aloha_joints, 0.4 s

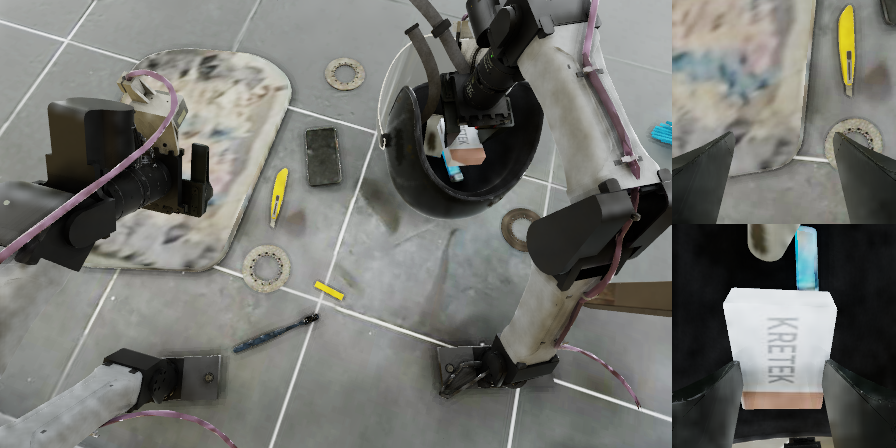R joints 9 122 125 -86 2 6, 392 -247 181, 13 -1 -99, 5 -100 1, 55. L joints -16 71 66 -45 -1 -1, 301 223 210, 62 -16 -76, -26 -97 0, 73. Camera 66 3 728, 30 -3 -95, -3 -100 2
[-0.287, 1.244, 1.160, -0.787, -0.019, -0.022, 0.84, 0.161, 2.125, 2.185, -1.502, 0.028, 0.109, 0.63]

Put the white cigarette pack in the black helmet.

[-0.287, 1.244, 1.160, -0.787, -0.019, -0.022, 0.85, 0.168, 2.147, 1.987, -1.385, 0.031, 0.072, 0.56]
